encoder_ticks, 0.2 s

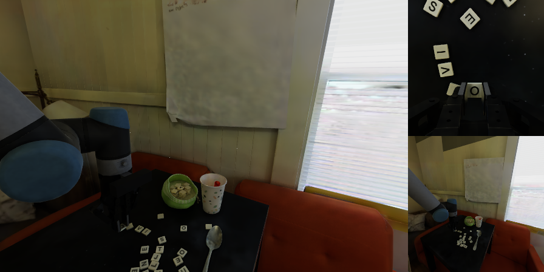R joints -198 -80 140 -149 -90 69, 393 10 47, 0 0 -100, -100 -4 0, 17. Camera 203 -382 400, 79 55 -26, 58 -81 4
-208,1132,3637,352,1023,2836,17

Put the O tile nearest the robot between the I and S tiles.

-240,1154,3601,366,1022,2797,0
